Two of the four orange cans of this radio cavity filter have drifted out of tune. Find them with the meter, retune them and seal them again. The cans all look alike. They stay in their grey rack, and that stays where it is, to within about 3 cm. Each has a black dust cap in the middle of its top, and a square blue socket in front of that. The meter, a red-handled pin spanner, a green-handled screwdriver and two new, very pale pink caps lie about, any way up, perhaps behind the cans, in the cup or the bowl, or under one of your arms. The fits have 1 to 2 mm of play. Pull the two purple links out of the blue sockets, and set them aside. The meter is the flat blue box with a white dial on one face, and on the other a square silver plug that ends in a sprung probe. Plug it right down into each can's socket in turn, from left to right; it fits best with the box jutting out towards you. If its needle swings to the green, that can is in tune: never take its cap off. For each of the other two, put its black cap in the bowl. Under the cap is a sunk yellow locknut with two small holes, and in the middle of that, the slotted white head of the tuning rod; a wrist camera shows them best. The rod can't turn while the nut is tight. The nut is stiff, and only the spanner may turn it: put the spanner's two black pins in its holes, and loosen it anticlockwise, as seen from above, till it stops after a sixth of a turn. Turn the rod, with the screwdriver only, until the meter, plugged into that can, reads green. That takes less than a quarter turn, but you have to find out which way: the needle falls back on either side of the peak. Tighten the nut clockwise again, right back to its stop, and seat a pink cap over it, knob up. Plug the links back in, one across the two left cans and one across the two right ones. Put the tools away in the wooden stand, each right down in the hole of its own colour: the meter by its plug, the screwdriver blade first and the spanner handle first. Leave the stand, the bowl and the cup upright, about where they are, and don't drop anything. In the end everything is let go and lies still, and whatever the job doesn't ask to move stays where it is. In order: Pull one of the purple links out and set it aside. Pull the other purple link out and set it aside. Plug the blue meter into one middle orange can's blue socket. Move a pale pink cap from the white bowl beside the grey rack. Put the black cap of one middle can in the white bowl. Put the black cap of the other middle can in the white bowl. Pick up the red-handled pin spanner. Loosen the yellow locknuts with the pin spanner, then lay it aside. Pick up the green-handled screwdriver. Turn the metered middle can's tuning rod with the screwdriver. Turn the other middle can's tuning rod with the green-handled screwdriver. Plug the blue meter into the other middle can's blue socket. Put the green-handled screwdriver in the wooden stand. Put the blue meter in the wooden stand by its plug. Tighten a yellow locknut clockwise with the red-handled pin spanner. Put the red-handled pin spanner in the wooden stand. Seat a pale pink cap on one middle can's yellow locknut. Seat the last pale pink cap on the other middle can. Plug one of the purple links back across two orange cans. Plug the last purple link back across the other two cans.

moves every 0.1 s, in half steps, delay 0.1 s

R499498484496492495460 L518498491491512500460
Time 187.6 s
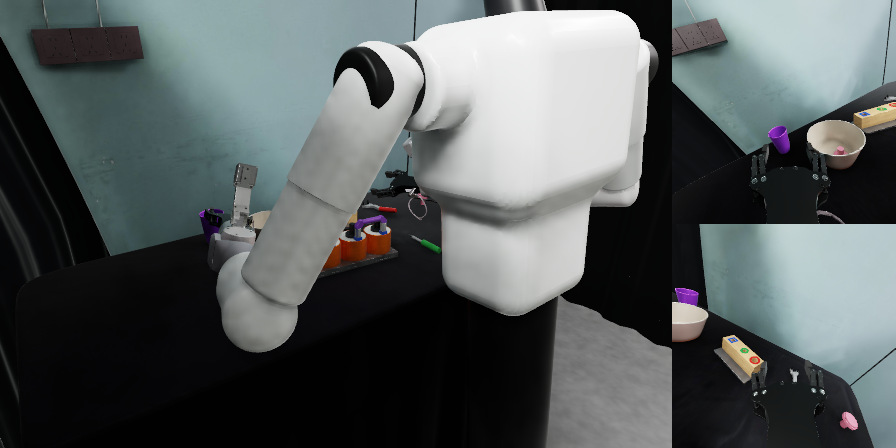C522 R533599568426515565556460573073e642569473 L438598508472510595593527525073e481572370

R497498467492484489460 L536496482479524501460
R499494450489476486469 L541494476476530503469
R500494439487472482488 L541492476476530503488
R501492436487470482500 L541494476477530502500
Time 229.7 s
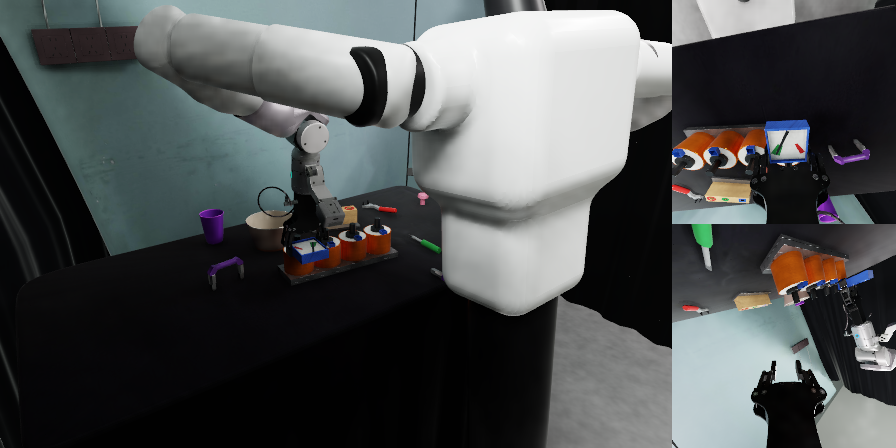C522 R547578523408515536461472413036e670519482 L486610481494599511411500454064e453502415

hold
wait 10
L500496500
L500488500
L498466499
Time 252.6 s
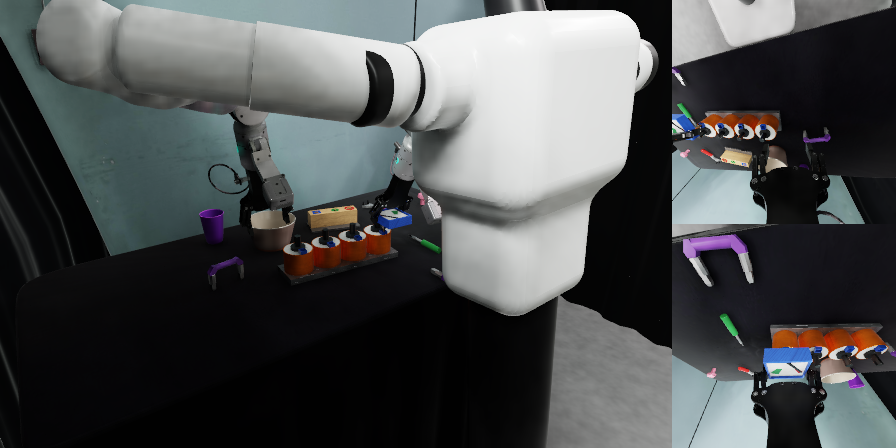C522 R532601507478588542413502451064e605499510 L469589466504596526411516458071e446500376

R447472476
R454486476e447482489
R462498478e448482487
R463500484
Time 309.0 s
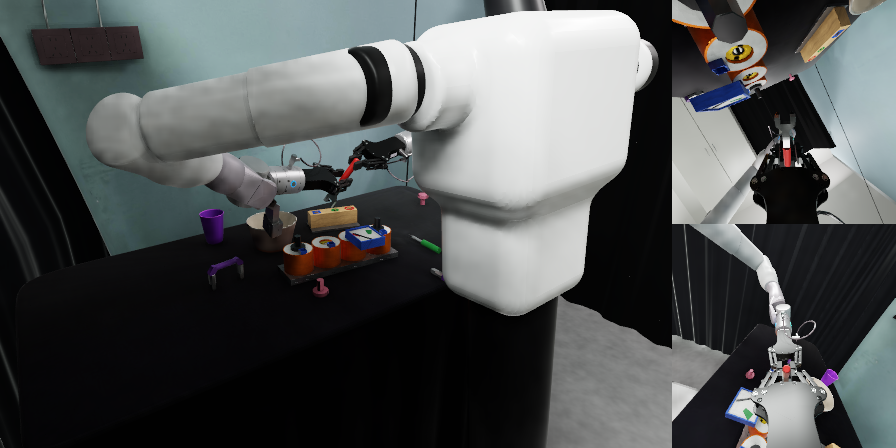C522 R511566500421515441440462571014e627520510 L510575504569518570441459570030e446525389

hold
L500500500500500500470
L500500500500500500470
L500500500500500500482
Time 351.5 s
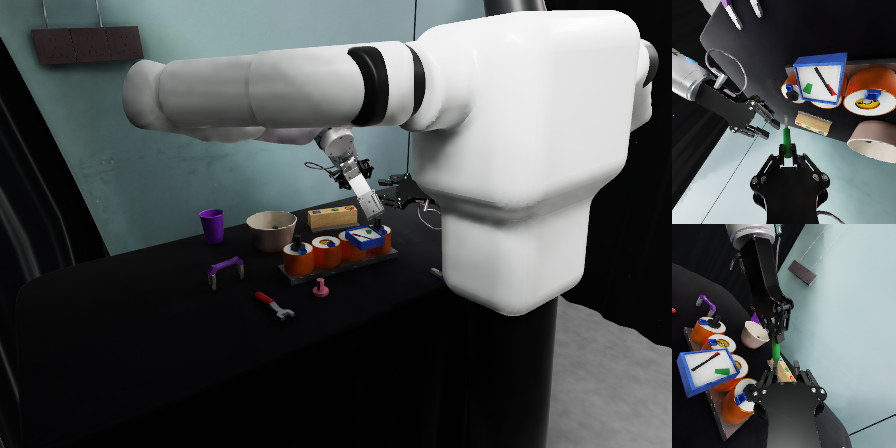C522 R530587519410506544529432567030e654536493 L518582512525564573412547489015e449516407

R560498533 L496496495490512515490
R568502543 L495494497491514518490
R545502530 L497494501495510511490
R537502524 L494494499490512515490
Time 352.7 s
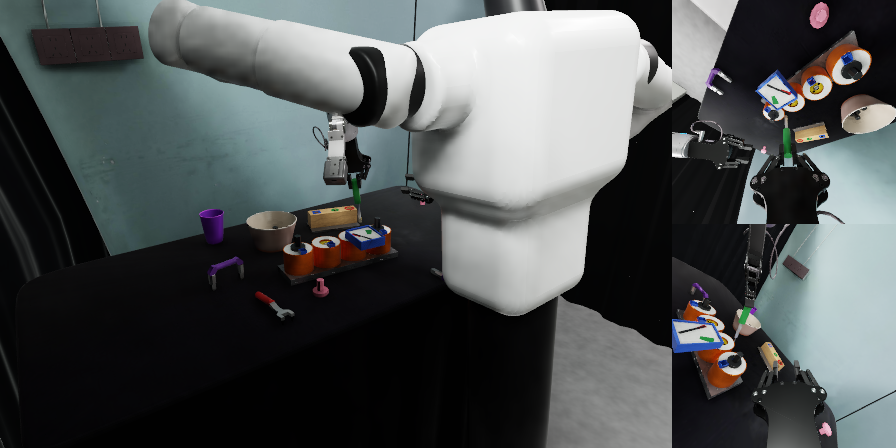C522 R545586527410506544529432568030e661528490 L515581506516590539402509520015e457498421

L492498498484524519490
L498506499486520513490
L499512502491514509490
L498514499492510507490
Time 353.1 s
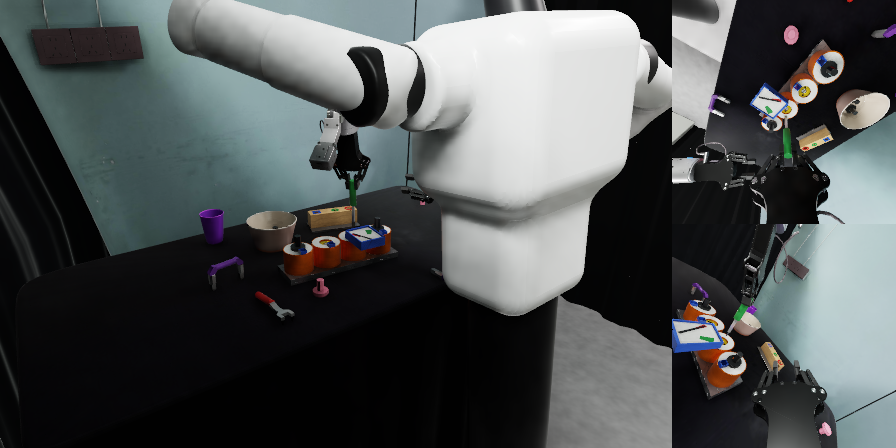C522 R545586527410506544529432567030e661527490 L513582506510596526407500536015e462495427

L502510496496506503490e517478511
L503510499e512474506
L497510501
L501514498
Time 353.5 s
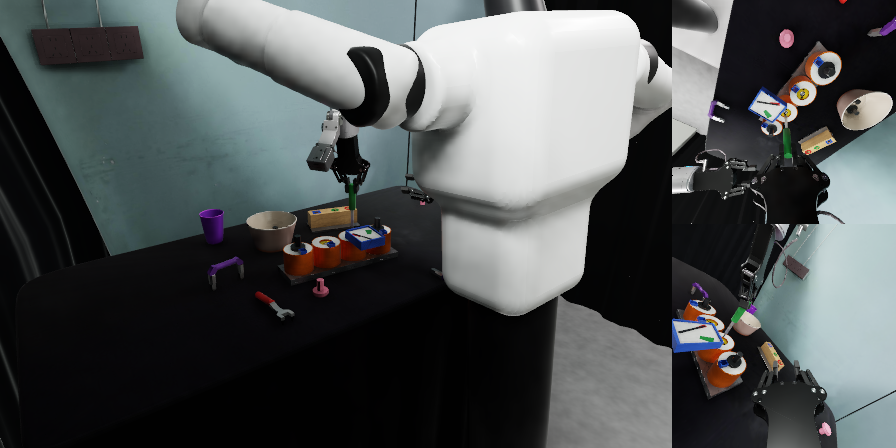C522 R545586527410506544529432567030e661527490 L513584505510596524408500539015e464493429

L503514499
L505510498e508492506
L505504498e509488505
hold
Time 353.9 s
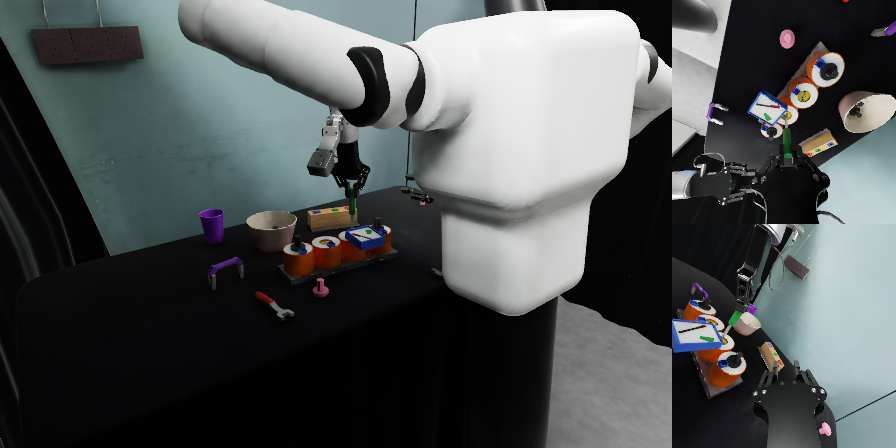C522 R545586527410506544529432567030e661527490 L513587505510596524408500539015e464493429

hold
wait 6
L499500502500488500490
L499500502500478500490
L497500501499470502490
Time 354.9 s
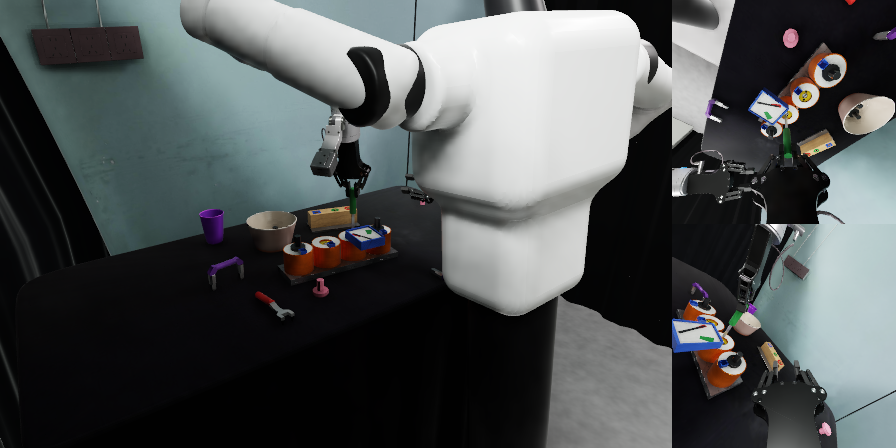C522 R545586527410506544529432567030e661527490 L514586505509596525406500533015e465492430

L497500501499464502490
L497500501501464503490
L497500501499464502490
L497500501499464502490
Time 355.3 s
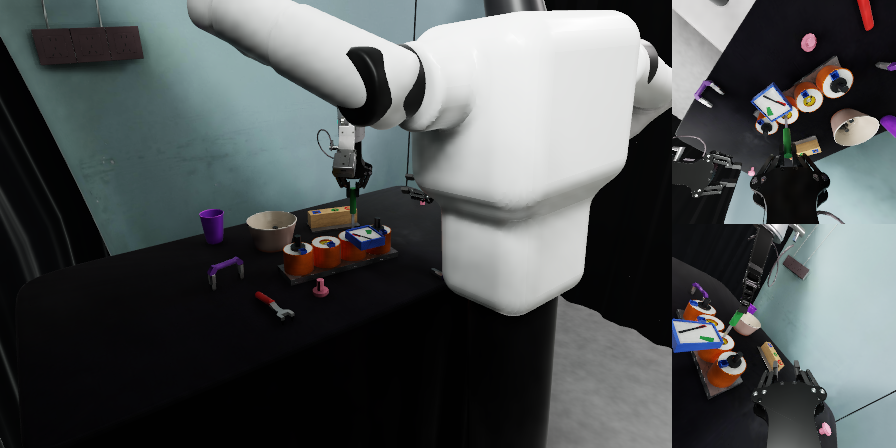C522 R545586527410506544529432567030e661527490 L514587505501597525400500503015e468489431

L496500503502462501490
L497500501500462500490
L498500499499464502490
L498500504499462502490
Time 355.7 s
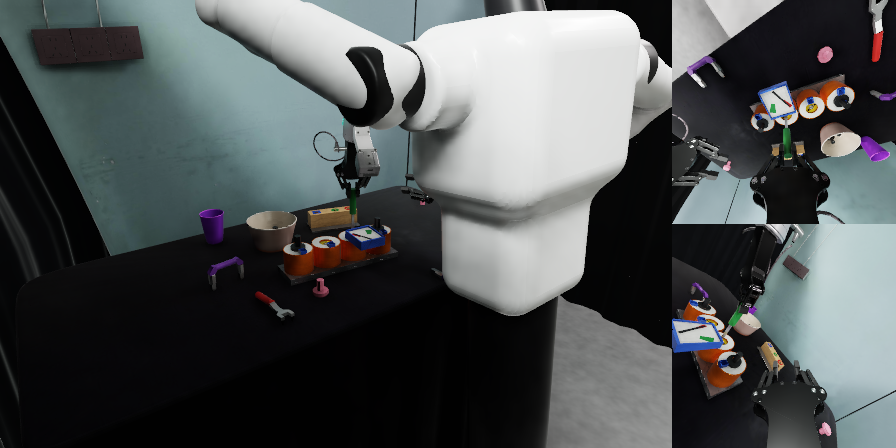C522 R545586527410506544529432567030e661527490 L513587505495597525402500478015e470488433

L498498504500462500490
L498500504500462500490e508510511
L499500502500462500490
L503500504500472500490
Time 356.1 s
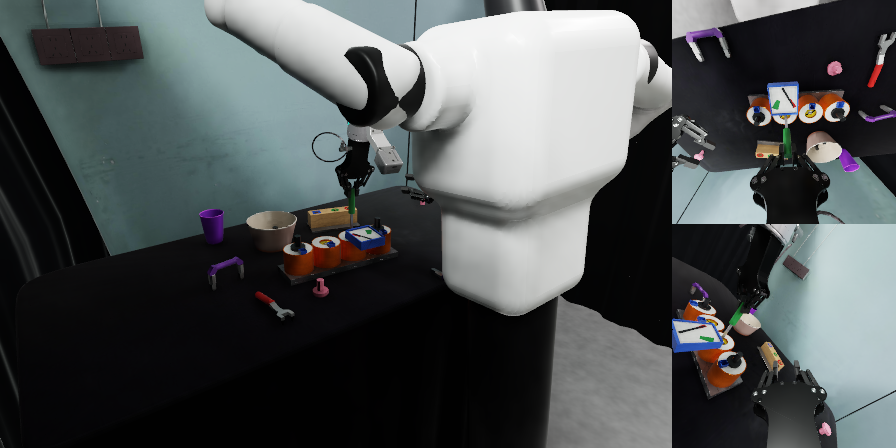C522 R545586527410506544529432567030e661527490 L513587505487597522414500448015e472489436

L501500503500482500490
L501500503500492500490
hold
hold
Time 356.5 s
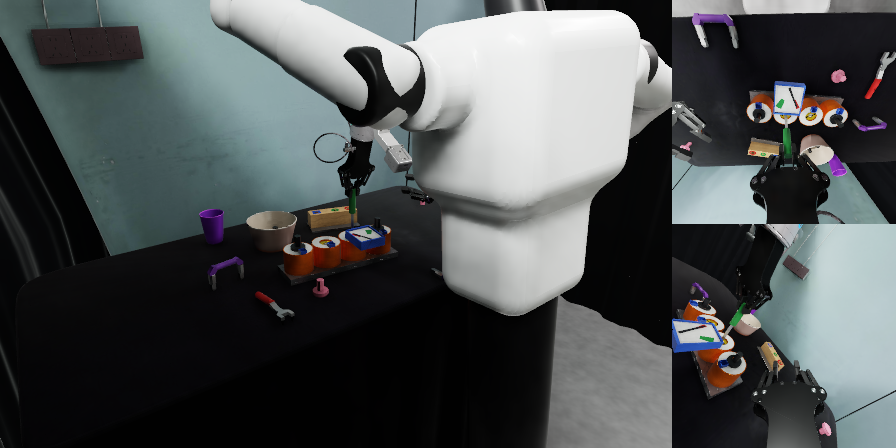C522 R545586527410506544529432567030e661527490 L513586506485597521418500442015e473490437

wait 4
L501504498
L501506498
L501508498
L500510500
L500514500e509492505
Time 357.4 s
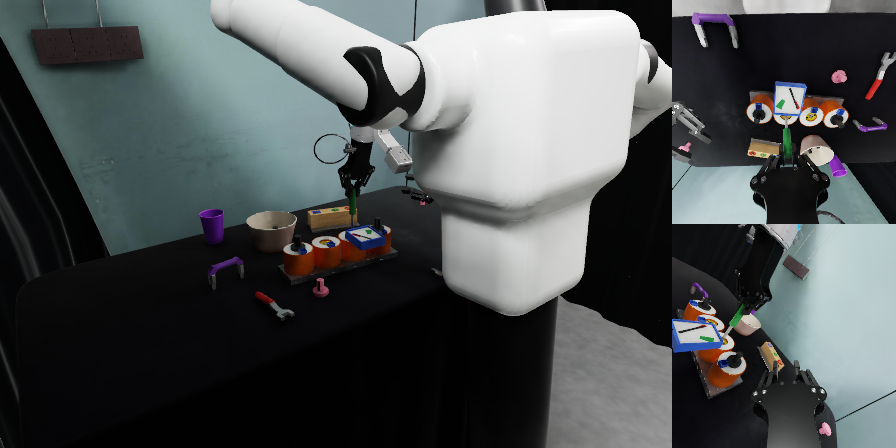C522 R545586527410506544529432567030e661527490 L513587506485597520419499442015e473490437

L500516500e509492505
L496508500
L496510498
L497510496
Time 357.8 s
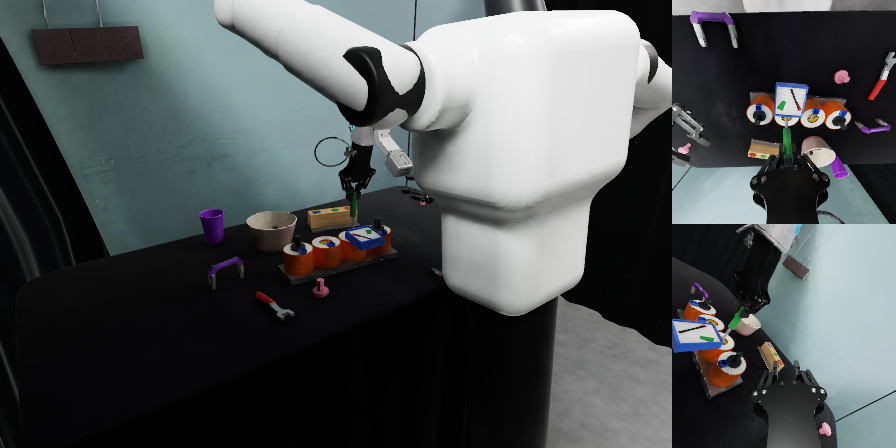C522 R545586527410506544529432567030e661527490 L513589506485597521419500442015e474489438

L497510496
L497510496
L498510495
L498510495
L498510495
L498510495
L498510495
L498510495
L498510495
L498510495
L498510495
L498510495
L498498495
L498486495
L498486495504500502490
L497488501509500505490
L498494499
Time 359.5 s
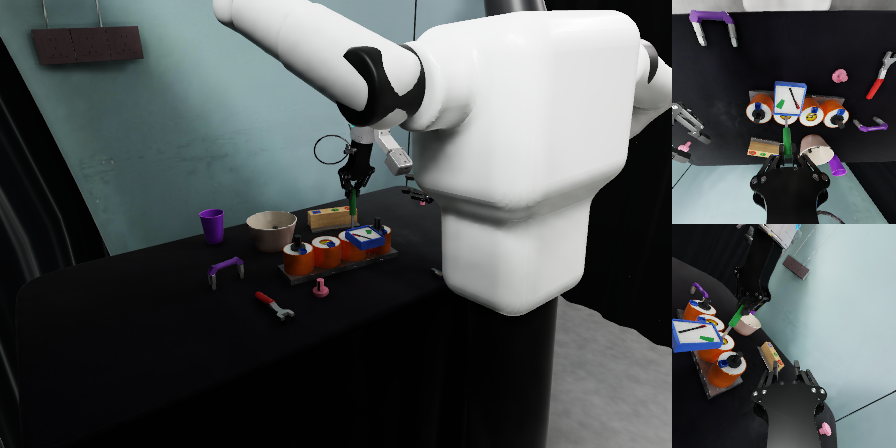C522 R545586527410506544529432567030e661527490 L513587506483596523419500442015e474488437

hold
hold
hold
L497502501
L497504501
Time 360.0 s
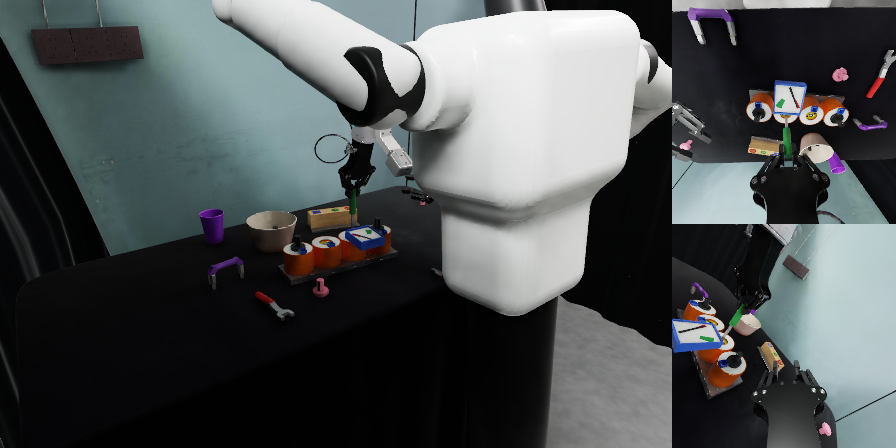C522 R545586527410506544529432567030e661527490 L513587506483596524419500442015e474488437

L500506500
L500508500
L500514500
L500516500
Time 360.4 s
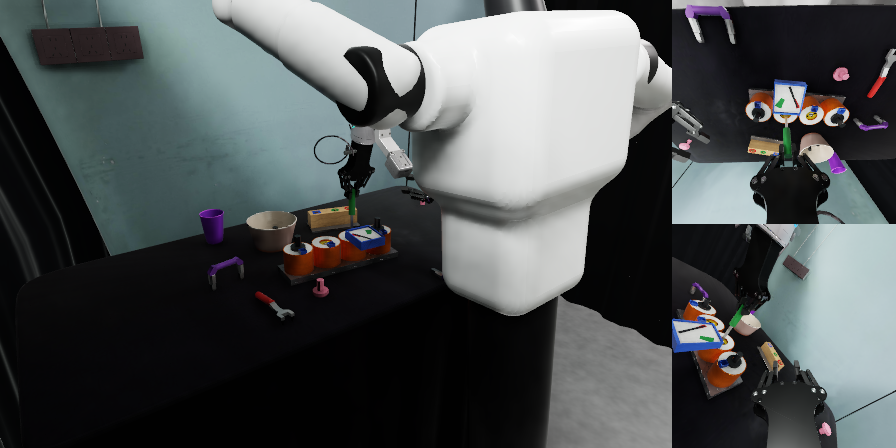C522 R545586527410506544529432567030e661527490 L512588506483596524419500442015e474488437

L503514499
L502510501
L502506501
hold
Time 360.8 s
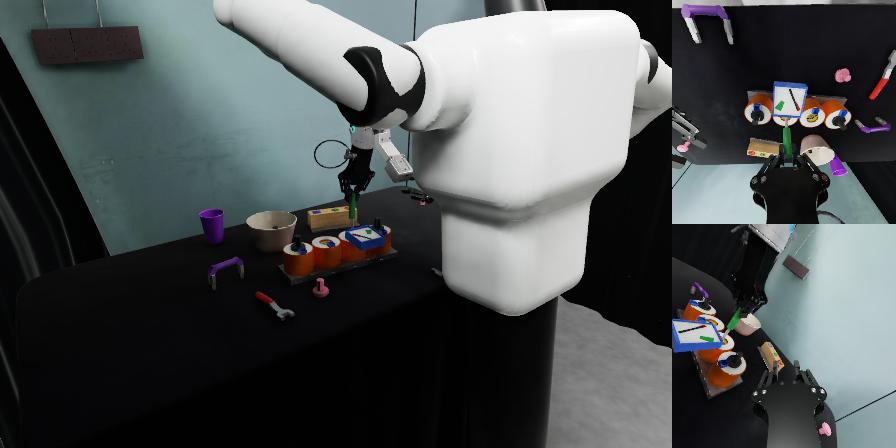C522 R545586527410506544529432567030e661527490 L513590506483596524419500442015e474489437

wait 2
L502502501500510500490
L500502500500522500490
L498500499500532500490
L498498499500536500490
